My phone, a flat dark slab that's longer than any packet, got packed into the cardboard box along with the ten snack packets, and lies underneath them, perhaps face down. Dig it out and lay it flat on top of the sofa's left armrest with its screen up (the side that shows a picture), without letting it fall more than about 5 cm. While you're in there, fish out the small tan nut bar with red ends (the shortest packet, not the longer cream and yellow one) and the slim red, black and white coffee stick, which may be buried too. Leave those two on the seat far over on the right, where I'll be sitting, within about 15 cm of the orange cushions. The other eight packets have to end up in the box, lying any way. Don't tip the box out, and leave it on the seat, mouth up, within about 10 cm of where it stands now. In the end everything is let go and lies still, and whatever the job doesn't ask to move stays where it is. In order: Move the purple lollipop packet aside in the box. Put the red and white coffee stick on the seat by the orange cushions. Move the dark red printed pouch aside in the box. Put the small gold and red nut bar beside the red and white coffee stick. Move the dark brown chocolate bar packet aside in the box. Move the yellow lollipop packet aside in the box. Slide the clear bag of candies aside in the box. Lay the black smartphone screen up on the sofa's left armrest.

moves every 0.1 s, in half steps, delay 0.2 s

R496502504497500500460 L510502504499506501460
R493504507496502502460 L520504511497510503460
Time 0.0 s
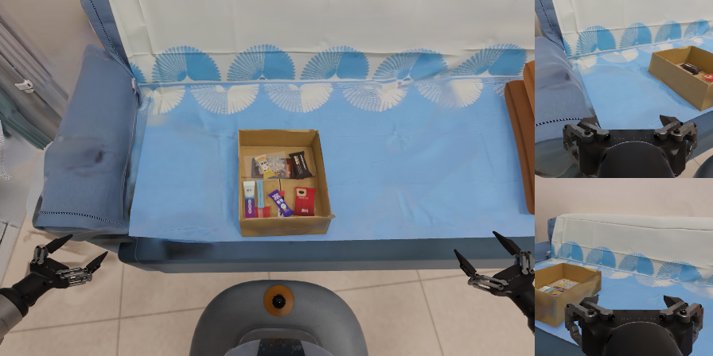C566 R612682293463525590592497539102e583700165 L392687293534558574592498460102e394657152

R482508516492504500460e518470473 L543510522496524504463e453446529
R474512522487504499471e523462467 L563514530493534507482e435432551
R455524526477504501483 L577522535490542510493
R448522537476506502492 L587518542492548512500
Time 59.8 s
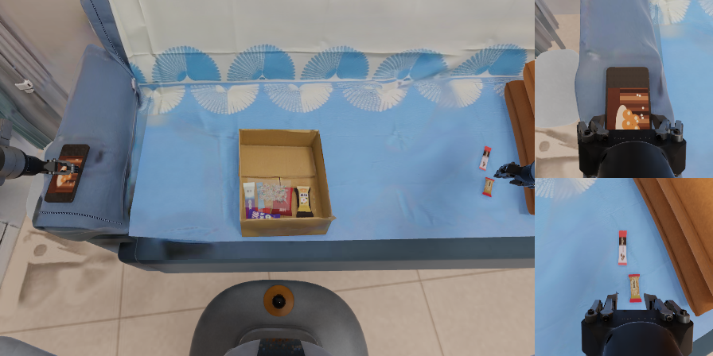C566 R671718345517593531589500454043e629604247 L355701347501594534600499499076e390584252

L501498501500500500523
L501498501500500500508
hold
hold
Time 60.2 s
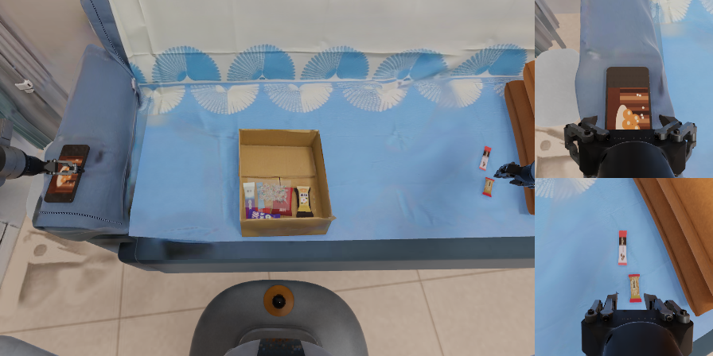C566 R671718345517593531589500454043e629604247 L354701346500594533600500499100e391583252

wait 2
L501484501
L501470501
L500446503
L497432503e545460507
L494436506e553460517
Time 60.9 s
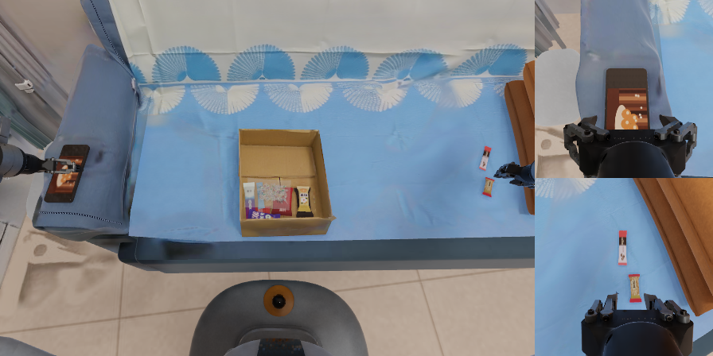C566 R671718345517593531589500454043e629604247 L355697346501595532600500499101e392582252

L490450502
L491476497
L496488502e510492504
Le509496505
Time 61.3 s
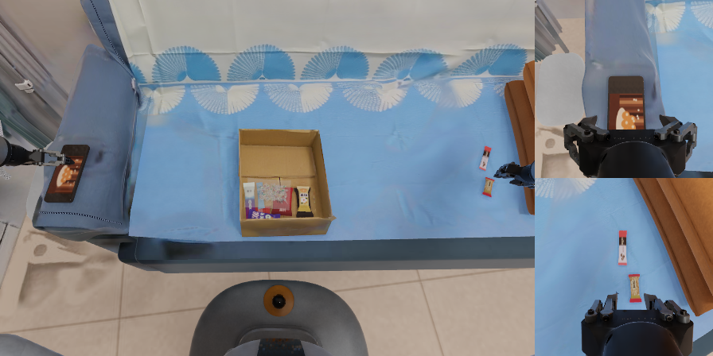C566 R671718345517593531589500454043e629604247 L355687346501594533600500499101e399576253

hold
hold
hold
hold
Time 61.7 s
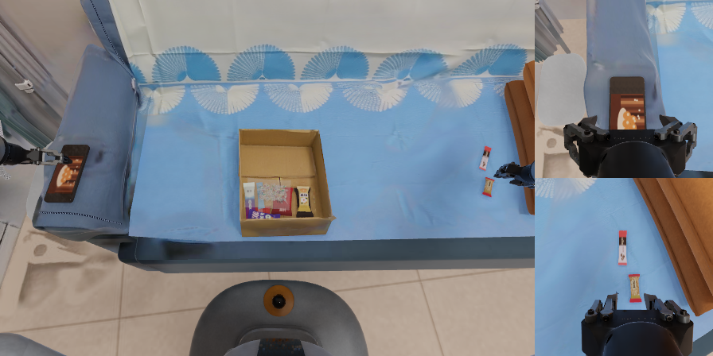C566 R671718345517593531589500454043e629604247 L355686346500594533600500499101e400575254

hold
hold
hold
hold
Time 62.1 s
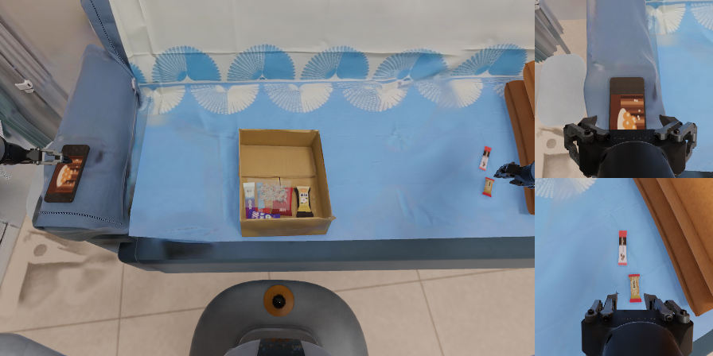C566 R671718345517593531589500454043e629604247 L355686346500594533600500499101e400575254

hold
hold
hold
hold
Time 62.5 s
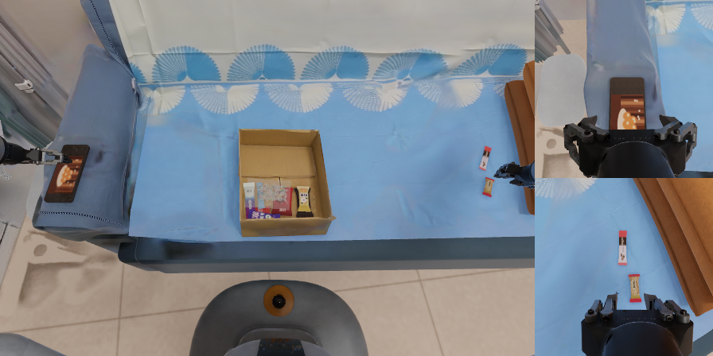C566 R671718345517593531589500454043e629604247 L355686346500594533600500499101e400575254

hold
hold
hold
hold
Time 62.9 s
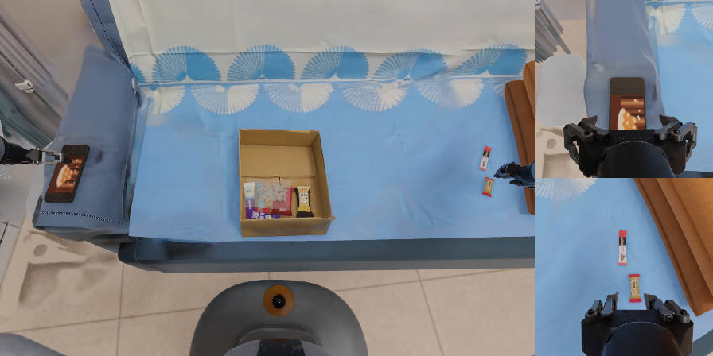C566 R671718345517593531589500454043e629604247 L355686346500594533600500499101e400575254

done
